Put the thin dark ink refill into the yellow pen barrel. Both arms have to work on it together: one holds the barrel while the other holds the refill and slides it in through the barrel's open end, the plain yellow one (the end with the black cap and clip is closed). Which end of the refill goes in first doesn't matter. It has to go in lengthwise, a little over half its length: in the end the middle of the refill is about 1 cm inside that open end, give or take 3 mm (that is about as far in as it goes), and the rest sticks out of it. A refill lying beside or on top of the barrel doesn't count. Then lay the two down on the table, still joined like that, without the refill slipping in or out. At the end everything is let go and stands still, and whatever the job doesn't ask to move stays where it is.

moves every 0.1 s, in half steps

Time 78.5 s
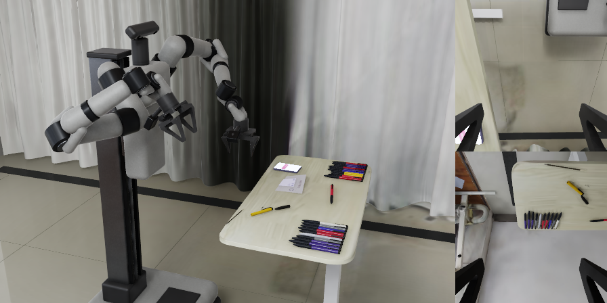C520 R471626633554583482532499595089e377623624 L511678733499600501406499534089e481589802

Re500500500
R504498499504502501500e503500497
R508498499511502500500e505500496
R513498500516502498500e508502493
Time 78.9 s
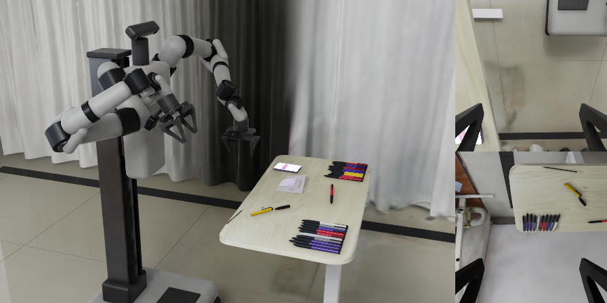C520 R471627634553584486532496595089e377623623 L511678733499600501406499534089e481589802

R518492498520504497500e512502492
R523492500525506498500e516500490
R527490499529506498500e517500488
R529490498531506497500e519500487
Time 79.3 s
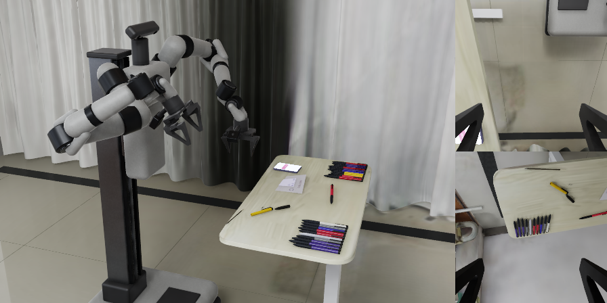C520 R476627634552585499535479591089e380623621 L511678733499600501406499534089e481589802

R533488497535508498500e521500486
R537488497538508499500e522500486
R539486497540508500500e524500485
R541484496542510500500e526498484
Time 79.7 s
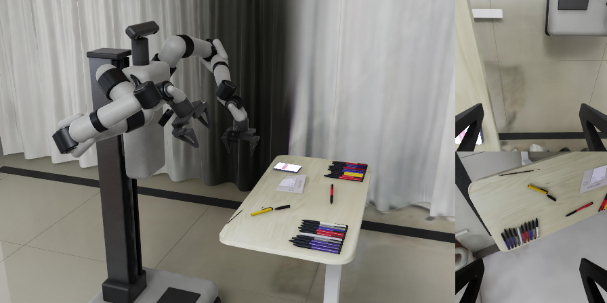C520 R483627634551584520540456580089e385623618 L511678733499600501406499534089e481589802

R545486495543512502500e526498484
R549490493546512503500e528498484
R550490493546512503500e529496485
R552490490544514505500e529494485
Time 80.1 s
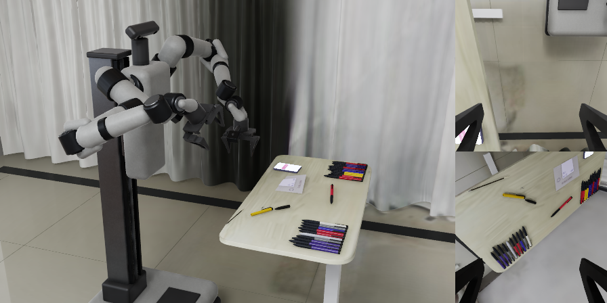C520 R492628633550576542548436559089e390623615 L511678733499600501406499534089e481589802

R552496492545514507500e531494485
R554500491546516509500e531492487
R554504491545518512500e529490487
R554510491541518515500e529488487
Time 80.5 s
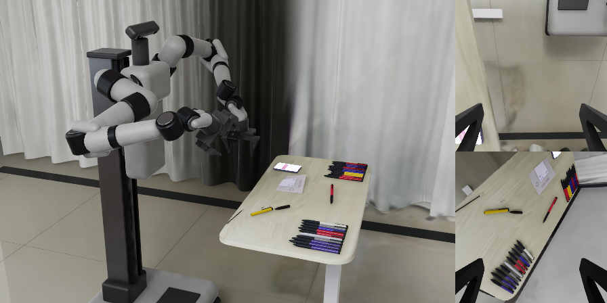C520 R502631632549564559560426530089e396622613 L511678733499600501406499534089e481589802

R552518492540518516500e530488489
R550524491536520517500e528486490
R546530492535520519500e527484492
R541538496532520523500e527484492
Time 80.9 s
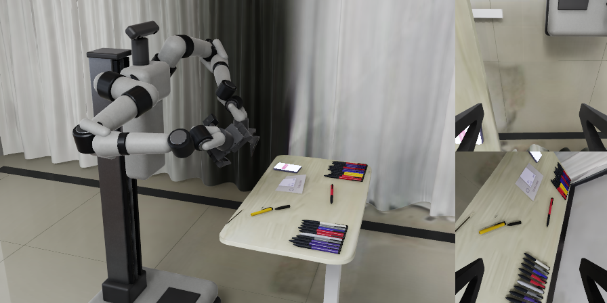C520 R510638631548556568572431506089e400619611 L511678733499600501406499534089e481589802

R537546497528520524500e526484495
R532550499526520525500e524482496
R525556499522520526500e522480496
R517558500518520526500e520480497
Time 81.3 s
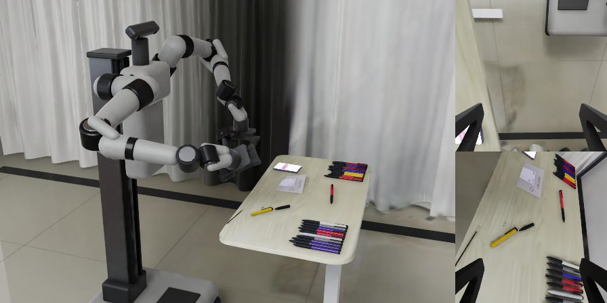C520 R515653632546552572585450482089e405616610 L511678733499600501406499534089e481589802

R509562501516520526500e518480498
R502566499512518528500e516480498
R495568498508518527500e515480501
R491562499507518525500e513480500
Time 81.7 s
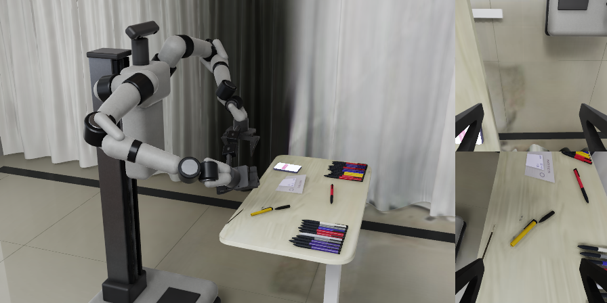C520 R513669634544555571590471468089e408613610 L511678733499600501406499534089e481589802

R483562500505516526500e513480500
R477562495501514525500e511480500
R477554495499512522500e509482501
R477550495499512520500e509484501
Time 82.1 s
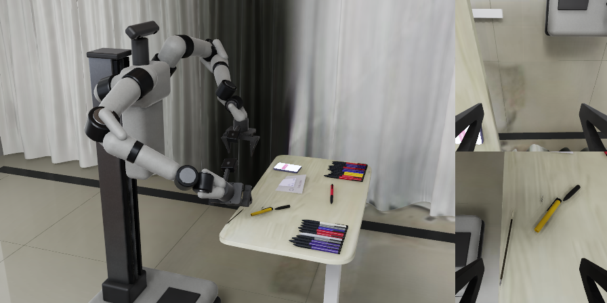C520 R507683635539561569591488460089e410609610 L511678733499600501406499534089e481589802

R476546494498512518500e507486502
R476538494497510516500e504488501
R480530492497508514500e504488501
R482524492496506512500e504490501
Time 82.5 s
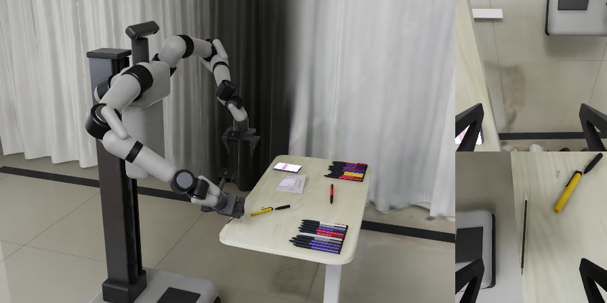C520 R501691635535566566589498455089e411607611 L511678733499600501406499534089e481589802

R488516491496506508500e503492501
R495508493e503494501
R499504492e502498499
R504500492
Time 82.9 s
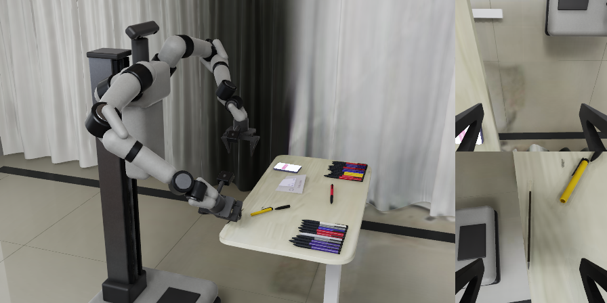C520 R500693634534568565589500454089e411606611 L511678733499600501406499534089e481589802

R503498497
R505496496
R505498496
R502498495
R503498497
R503498497
R504498494
R504500494
R503498497
R503498497
R502498495
R502498495
R506506511500502500460
R508514523500502500460
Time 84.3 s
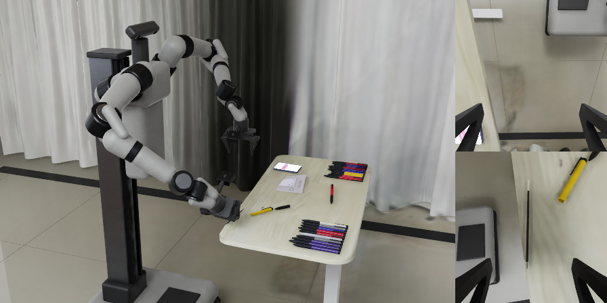C520 R500693635535568565588499453064e411607611 L511678733499600501406499534089e481589802

R507512521500502500460
R503520520501500502479
R502524512499502503495
R502524512
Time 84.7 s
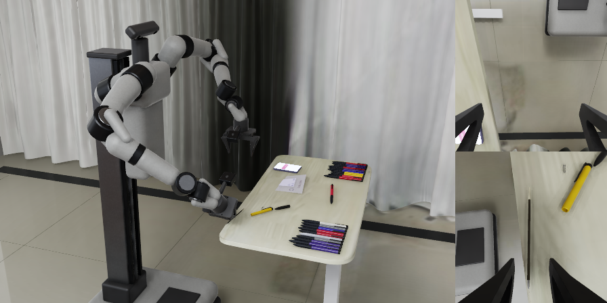C520 R502696639535567565588500453032e412609611 L511678733499600501406499534089e481589802

R499516504
R498516501
R499518498
R500518500
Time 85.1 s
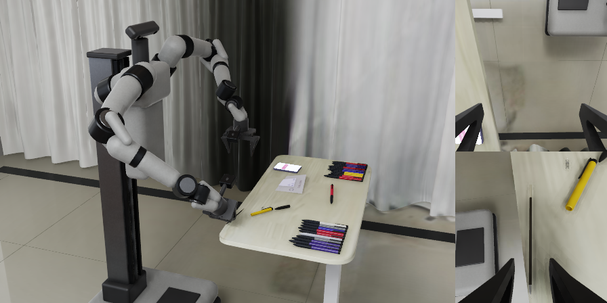C520 R502698640535567565588500452032e413611611 L511678733499600501406499534089e481589802

R500516500
R500512500
R499514498
R501514497
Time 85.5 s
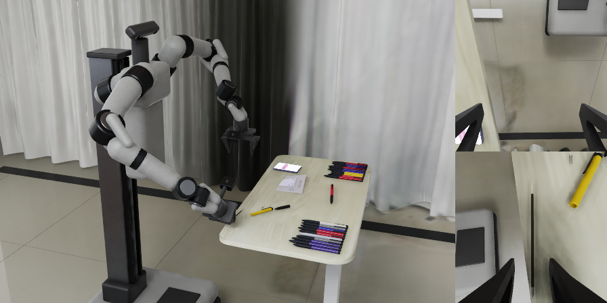C520 R501700640535567565588501452032e413612612 L511678733499600501406499534089e481589802

R502510499
R502504499
R502504499
R502504499
R502504499
R502504499
R501504497
R502504499
R502504499
R502504499
R502504499
R502504499
R502504499
R502504499497500499468
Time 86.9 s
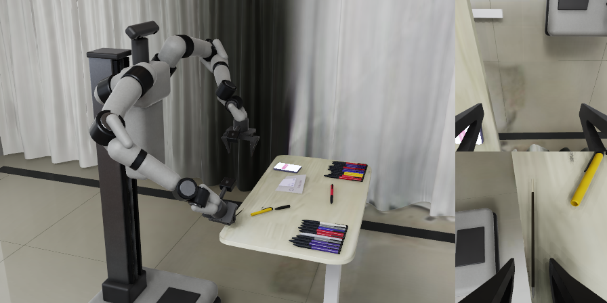C520 R502701640535567565588500452025e413613612 L511678733499600501406499534089e481589802

R502504499497500499468
R497504499501500502483
hold
R499504498
R499504496
R497504497
R497504497
R497504497
R497504497
R497504497
R499504496
R499502496
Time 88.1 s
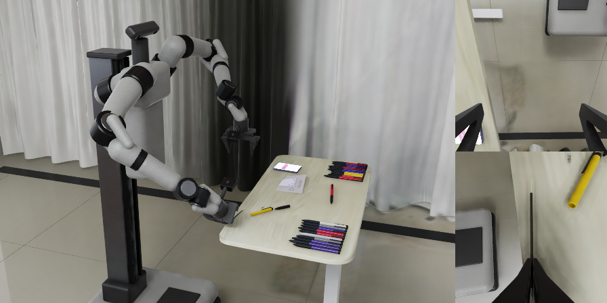C520 R502701640536567565588500452002e414613612 L511678733499600501406499534089e481589802

R499502496
R499502496
R499502496
R497502497
R497502497
R499502496
R499482496 L508504474493508505460
R497464497498502501499 L514506450488516508460
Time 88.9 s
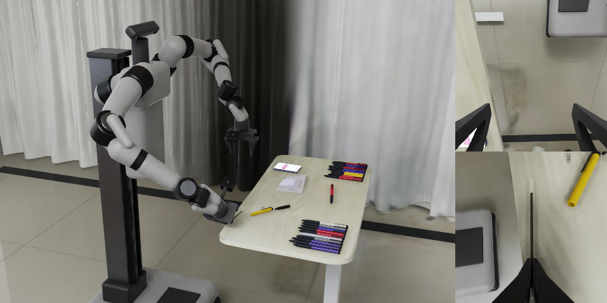C520 R502700640535568565587501452002e413612612 L513678731498600499407499537065e482590801

R497460474498504501499 L516510433487518511460
R503464454 L510512428490516512477
R500474441499504498499 L512512426490514512492e538526459
R500482441 L513512425489514510500e537524455
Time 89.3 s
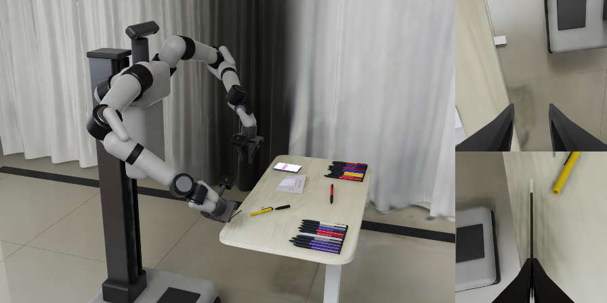C520 R501695631537568563586501449002e412608611 L517680717491599491411496546032e488596795

R501488444501502497499 L520506425490514508500
R501494444501504497499 L515506422491516510500
R501498472 L507504449494510506500
R501498480 L504508452494510506500
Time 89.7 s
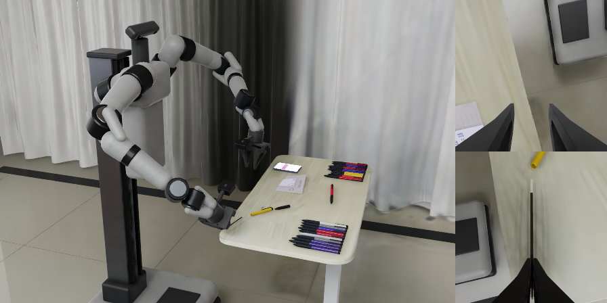C520 R500695620539569561584500446002e412608611 L520681705485598487416495554032e494601787

R503494478501500497499 L513510442492512507500
R504494463 L518512426488514508500
R501494478 L508506450494510506500
R503496486501502497499 L506508453494510506500
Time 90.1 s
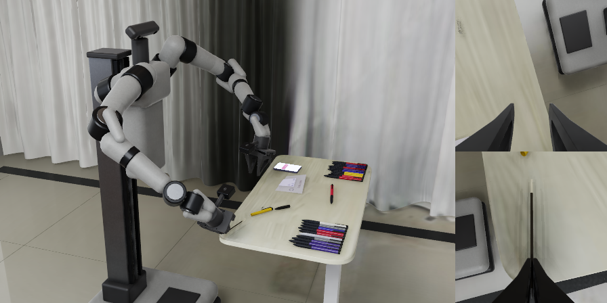C520 R500696614540569560583500445002e412609611 L523683694480596482420494560032e498607780

R504494492 L515508441492512507500
R505494483503502497499 L519510427490514508500
R504494488 L503506450494510506500
R504494501 L503508450494510506500
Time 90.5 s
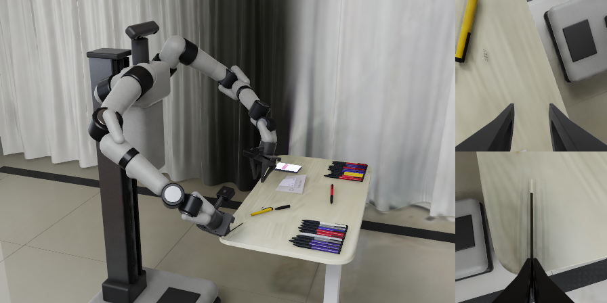C520 R500696611541569560582500443002e412610611 L526684683474594479425494566032e500612771

R505494509 L513510442492512507500
R505492507 L518510426490514508500
R504492505 L503506448494510506500
R504492505 L503506450494510506500
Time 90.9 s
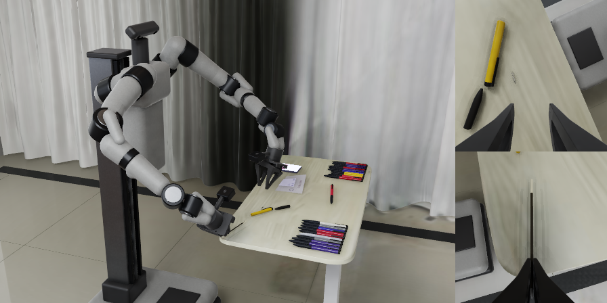C520 R500696611541569560582500443002e412611611 L530686672469592476430495571032e501617761

R504492505 L512508445492514507500
R504492505 L514510438490514508500
R504492505 L496506459494510506500
R503494503 L492510467496510506500
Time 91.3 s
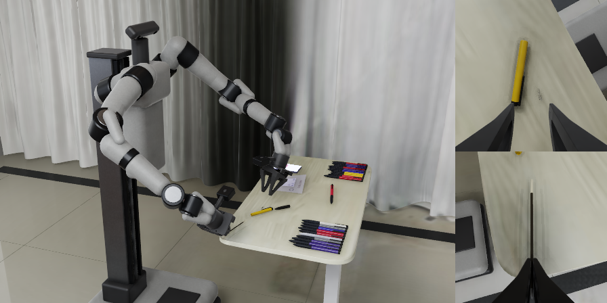C520 R500696611541568560582500443002e412611611 L532687662464589473436497577032e501620750

R503496501 L500514470494512506500
L499516468494510506500
L492512471494510506500
L493506479496506506500e499492468
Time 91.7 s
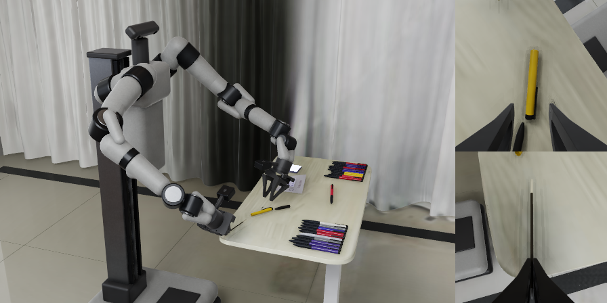C520 R500695611541568560582500443002e412610611 L533690657458586472441498580032e501622743

L492508490498506505500e498490477
L495508491494506502500
L496504489494506502500
L495506491494506502500
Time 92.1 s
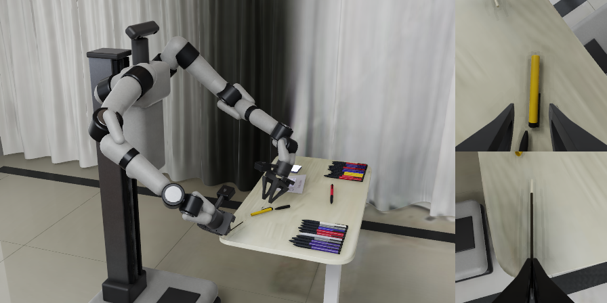C520 R500695611541568560583500444002e412610611 L532691656456585471444499583032e500621740

L490512497497506503500
L491514499498506505500
L490512497498506505500e496494478
L492508496e498490484
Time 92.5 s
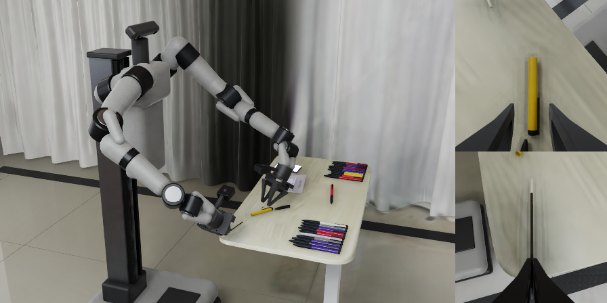C520 R500695611541568560583500444002e412610611 L531694656452583471447498585032e500622737

L496500495
L501492491
L502494493
L501496496
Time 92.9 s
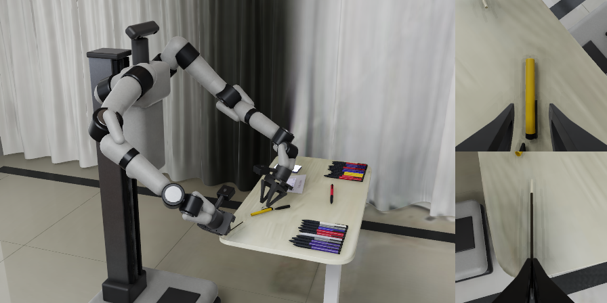C520 R500695611541568560583500444002e412610611 L530694656452583472447498585032e500621736

L501496496
L501498496
L501496496
L501496496
L501496496
L502496495
L502496495
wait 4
L491508493
L483516489
L485516493
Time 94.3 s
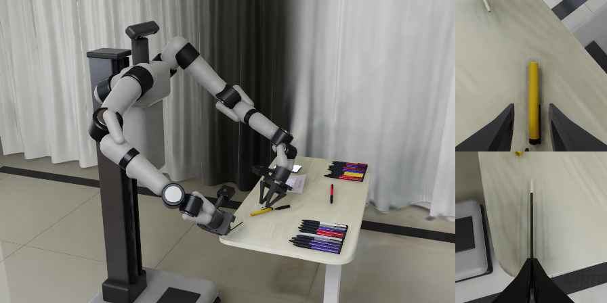C520 R500695611541568560583500444002e412610611 L530694655453583471447500585032e500622736

L485516493
L487518494500498500500
L488520496
L490518497
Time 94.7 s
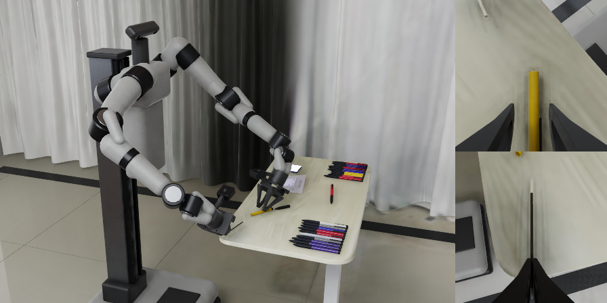C520 R500695611541568560583500444002e412610611 L527697653452583470447500585032e499623736

L495516498
L495514498
L493512498
L496510499
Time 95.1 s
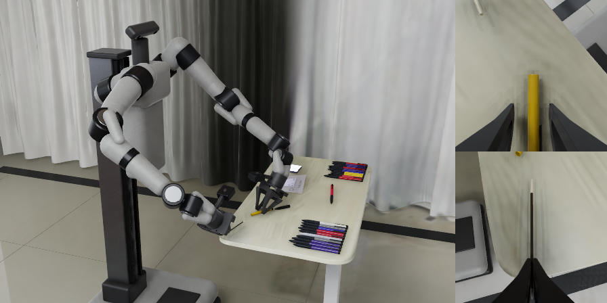C520 R500695611541568560583500444002e412610611 L526699653452583470447500585032e498624734

L496512499
L496512499
L497510499e499494492
L499504498e500494494
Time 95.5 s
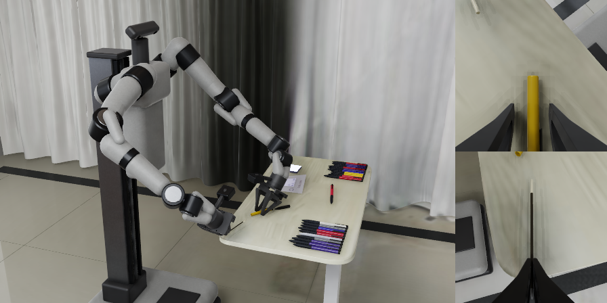C520 R500695611541568560583500444002e412610611 L526700653452583470447500585032e498624734

L502502499
hold
L499504503
L498504501
L498504501
hold
L498502501500498500468
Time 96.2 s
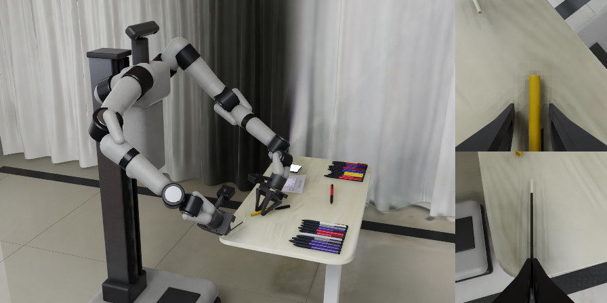C520 R500695611541568560583500444002e412610611 L526700652453583470447501585024e498624733

L498502501500498500468
L498504505503500501483
L502504506503498501489
L501502504501500502489
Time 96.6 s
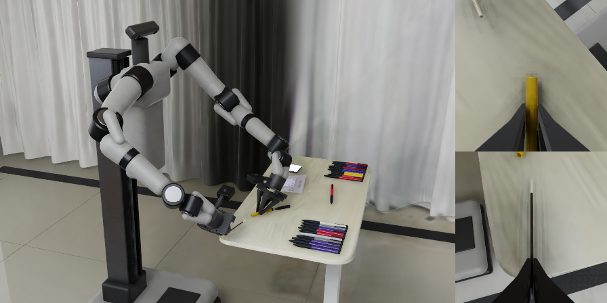C520 R500695611541568560583500444002e412610611 L525700652453583470447501585011e498624733

L502504506503500501489
L500504506
L498504507
L500502506
L499502504
L498502505
L498504507
L499502504
L498502505
L498504507
L499502504
L498502505
L498504507
L499502504
R503500508 L499490504501494502490
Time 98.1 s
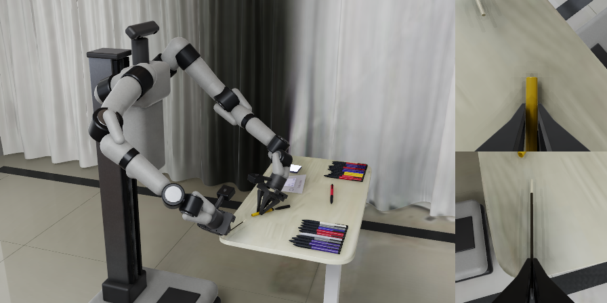C520 R501695612541568561583500444002e413611611 L525700651453583469446500584011e498623734

R507500514 L500480506503490501490
R511500519 L507480508502476499490
R512502517 L517480507499464498490
R510504516 L515488505499462498490
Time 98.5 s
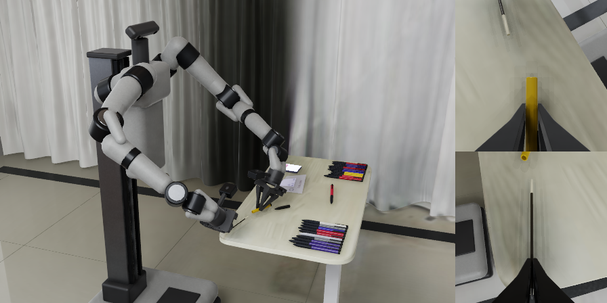C520 R503694615542567561583500444002e413611611 L526696651459582461431500573011e500623742

R508502512 L515496505502462499490
R507504508 L504498499502470499490
R506504504 L497498491500478500490
R503504503 L493500492500486500490
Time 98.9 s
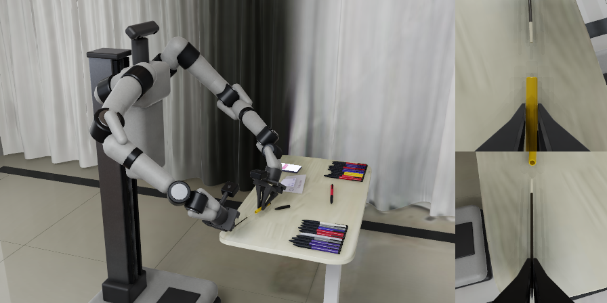C520 R504694617542567562583500444002e413611611 L527696650468583454419501558011e500623747

R501504502 L494500494501492502490
R501504504 L494504496
R501504504 L494504496
R501504504 L493500492
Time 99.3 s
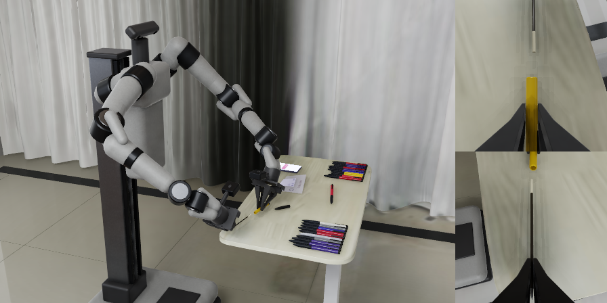C520 R504694618542567562583500444002e413611611 L526696649469583454417500556011e500623746

R503504501 L493500492
R503504501 L494502494
L497502497
hold
